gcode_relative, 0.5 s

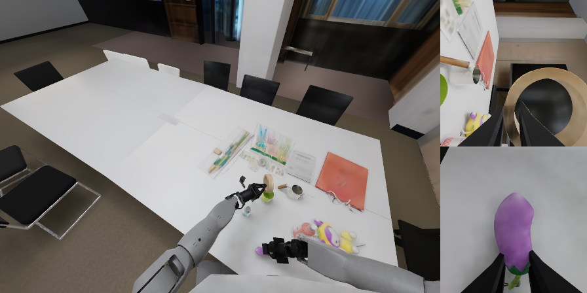R 217 -193 50, 1 42 -91, 100 -2 0, 25. L 500 -177 222, 45 -89 -2, 1 -2 100, 17. Base. Camera 156 59 1007, 63 1 -78, 1 -100 -1

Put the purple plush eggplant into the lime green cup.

T1 G91 G1 X0.8 Y-2.0 Z3.4 A-0.2 B0.1 C-0.1 S0.0
T2 G91 G1 X0.0 Y0.0 Z0.0 A0.0 B0.0 C0.0 S0.0
